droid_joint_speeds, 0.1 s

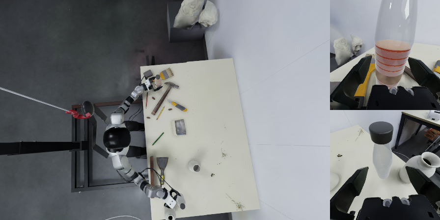R joints -42 -44 -40 3 38 77 -28, 328 -436 139, 64 -57 -51, -67 -74 0, 81. L joints -12 28 42 21 -25 -6 -26, 303 420 83, 96 29 4, 29 -96 4, 80. Camera 283 -45 1360, 3 18 -98, 99 -11 1

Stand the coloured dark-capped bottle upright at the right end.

[0.00, 0.00, 0.00, 0.00, 0.00, 0.00, 0.00, 0.00, 0.03, -0.02, 0.00, -0.02, 0.01, -0.05, 0.05, 0.52]
